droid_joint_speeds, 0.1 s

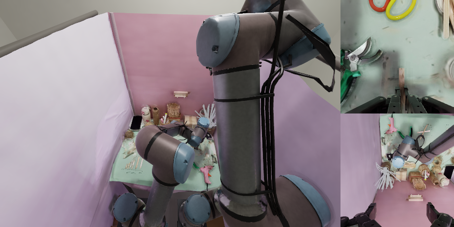R joints -73 -77 -48 -120 81 18, 370 -237 720, 46 -2 -89, 3 100 -1, 88. L joints -121 -116 -104 -50 90 80, 434 -245 40, 0 0 -100, 94 -35 0, 9. Camera -127 -34 987, 70 0 -71, 2 -100 1

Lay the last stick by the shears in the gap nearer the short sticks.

[0.00, 0.00, 0.00, 0.00, 0.00, 0.00, 0.00, 0.72, 0.40, -0.48, 0.06, 0.00, -0.43, 1.00]
